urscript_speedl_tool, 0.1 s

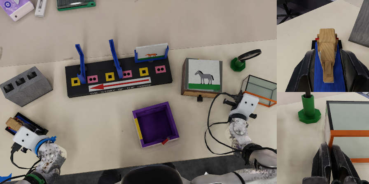R 361 931 266, 32 35 88, 94 0 -34, 3. L -373 888 129, -78 39 49, 53 0 85, 33. Camera 958, 0 96 28, 100 0 0

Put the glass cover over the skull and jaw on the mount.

speedl(in_tool([0.017, -0.001, -0.008, 0.00, 0.00, 0.00]), a=5) # right
rq_move(255) # right
speedl(in_tool([0.000, 0.000, 0.000, 0.00, 0.00, 0.00]), a=5) # left
rq_move(148) # left
